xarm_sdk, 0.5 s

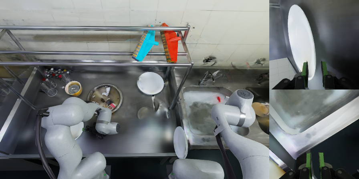R 291 -552 310, 0 -15 -99, -49 -86 13, 15. L 352 442 16, 16 86 -48, 4 -50 -87, 28. Camera -97 35 1250, 57 -1 -82, -1 -100 0
right.set_servo_cartesian([291.5, -551.9, 310.1, 172.6, -4.4, -29.1])
right.set_gripper_position(149)
left.set_servo_cartesian([352.3, 441.8, 15.7, -119.2, -6.6, -6.6])
left.set_gripper_position(267)

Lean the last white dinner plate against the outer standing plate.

right.set_servo_cartesian([289.5, -550.4, 308.2, 172.7, -4.2, -29.1])
right.set_gripper_position(146)
left.set_servo_cartesian([358.4, 470.8, -1.0, -120.7, -6.2, -5.6])
left.set_gripper_position(266)
